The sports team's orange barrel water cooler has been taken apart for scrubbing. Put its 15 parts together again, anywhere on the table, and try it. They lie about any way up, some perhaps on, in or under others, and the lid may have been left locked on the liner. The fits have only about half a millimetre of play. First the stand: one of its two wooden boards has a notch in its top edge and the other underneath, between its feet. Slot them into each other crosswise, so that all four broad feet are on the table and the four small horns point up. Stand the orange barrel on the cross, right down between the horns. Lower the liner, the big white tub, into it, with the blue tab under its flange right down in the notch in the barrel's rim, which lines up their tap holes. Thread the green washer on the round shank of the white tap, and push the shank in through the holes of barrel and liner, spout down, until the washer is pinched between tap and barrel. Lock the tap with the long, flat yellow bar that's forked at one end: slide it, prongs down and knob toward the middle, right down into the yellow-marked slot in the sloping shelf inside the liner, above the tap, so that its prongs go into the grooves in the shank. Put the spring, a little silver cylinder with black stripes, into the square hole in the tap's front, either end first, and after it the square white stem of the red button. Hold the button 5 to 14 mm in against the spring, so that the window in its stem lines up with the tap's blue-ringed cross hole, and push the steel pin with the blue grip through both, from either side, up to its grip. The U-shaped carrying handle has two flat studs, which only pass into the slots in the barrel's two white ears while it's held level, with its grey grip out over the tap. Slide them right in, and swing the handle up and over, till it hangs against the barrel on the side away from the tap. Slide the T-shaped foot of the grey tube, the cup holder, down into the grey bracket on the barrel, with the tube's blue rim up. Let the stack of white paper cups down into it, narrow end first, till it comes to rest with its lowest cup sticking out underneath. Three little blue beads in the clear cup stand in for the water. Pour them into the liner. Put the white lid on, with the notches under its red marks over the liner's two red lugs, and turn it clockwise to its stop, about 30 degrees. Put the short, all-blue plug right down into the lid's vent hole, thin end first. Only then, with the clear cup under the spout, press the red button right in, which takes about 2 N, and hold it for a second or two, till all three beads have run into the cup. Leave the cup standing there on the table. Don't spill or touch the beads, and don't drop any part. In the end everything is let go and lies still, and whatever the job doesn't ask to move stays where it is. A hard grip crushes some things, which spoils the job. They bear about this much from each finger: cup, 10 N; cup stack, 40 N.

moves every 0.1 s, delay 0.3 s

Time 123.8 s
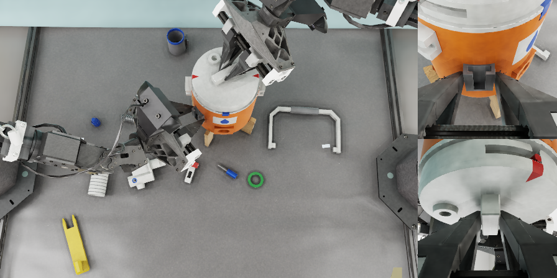C574 R508647320457585471554499416013 L496666310568548555562502421026

R500493499500505500490 L500498500499500499507
R500491499500504500490 L501497501
R500488499499503501490 L501496500
R500485499 L501497501
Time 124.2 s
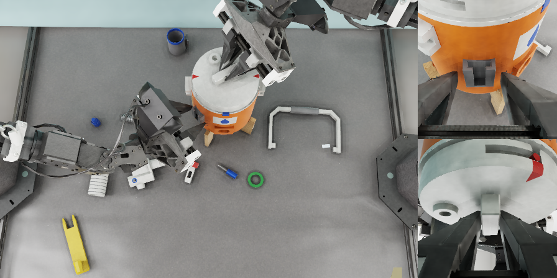C574 R508647320457586473552499415013 L495667309568550554561503421037

R499482501 L501497501
R499481500 L500497501
R498484501500503502490 L500497501
R498486501500503502490 L500497501
